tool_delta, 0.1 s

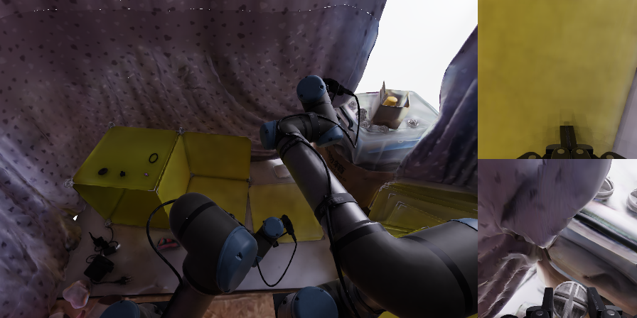R 335 571 697, 48 73 49, 72 0 -70, 35. L 146 1076 433, 10 95 28, 35 23 -91, 0. Camera 1094, -1 76 65, 100 1 0

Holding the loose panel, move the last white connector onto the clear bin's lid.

R547520458501500498490 L498502501499499500500
